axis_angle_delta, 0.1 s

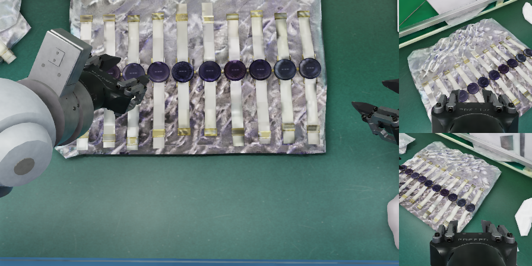R 521 -223 169, 47 33 -82, 57 -82 0, 48. L 570 93 123, 51 -29 -81, -52 -85 -1, 47. Camera 309 -8 855, 23 1 -97, 1 -100 -1

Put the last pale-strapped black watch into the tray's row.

right position: 0.0 0.0 0.0; gripper: 4.8
left position: -2.4 5.8 1.9; rotation: 0.07 0.54 -0.84 1.9; gripper: 4.7
